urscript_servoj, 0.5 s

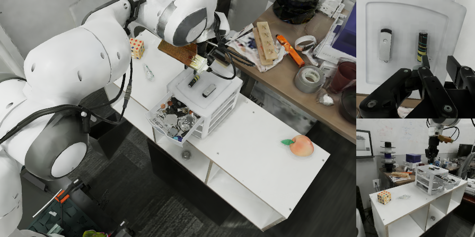R joints 5 28 -3 -84 2 112 -6, 694 43 535, -1 3 -100, -13 99 3, 32. Camera 215 -326 1333, 35 31 -89, 67 -75 0
servoj([0.0940, 0.4821, -0.0501, -1.4665, 0.0400, 1.9584, -0.1001])
rq_move(162)

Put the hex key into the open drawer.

servoj([0.0977, 0.4835, -0.0570, -1.4617, 0.0380, 1.9512, -0.1127])
rq_move(161)
